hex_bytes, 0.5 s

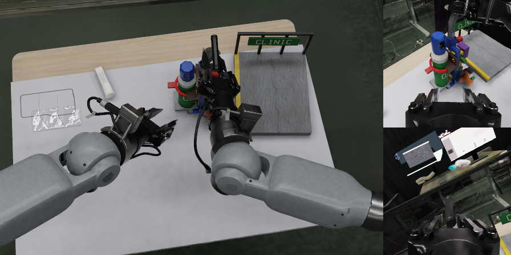R 41 1028 558, -16 23 96, 90 43 4, 28. L -55 1113 442, 42 71 57, 80 0 -60, 41. Camera 1270, 0 94 35, 100 0 0

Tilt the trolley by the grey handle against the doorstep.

8107EC80A8117F97FEF8D800800800800800800872
